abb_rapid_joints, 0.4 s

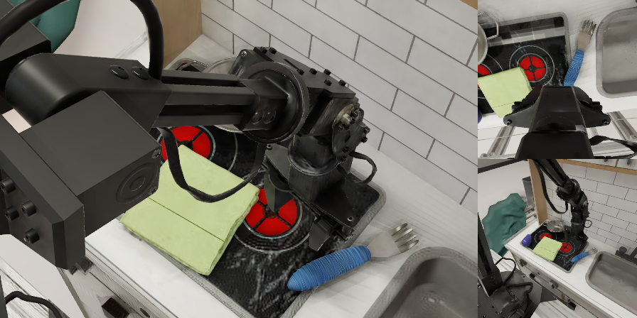R joints -6 12 32 -1 47 2, 269 -32 82, -4 -2 -100, -13 -99 3, 43. Camera 23 -169 653, 38 32 -86, 64 -76 0
MoveAbsJ [-6.3,12.4,32.4,-1.1,47.0,2.1], vmax, fine, tool0;
g_MoveTo 43.5;

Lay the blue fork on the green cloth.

MoveAbsJ [-12.7,15.6,30.0,-0.2,45.3,4.1], vmax, fine, tool0;
g_MoveTo 41.7;
